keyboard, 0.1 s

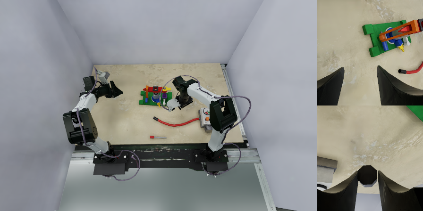R 180 879 509, 2 99 12, -52 -9 85, 30. L -270 819 551, 60 49 64, 79 -49 -36, 53. Camera 966, -1 88 48, 100 1 0

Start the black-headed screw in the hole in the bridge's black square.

R> a1 r22 s2 i1 e1 j1 x14
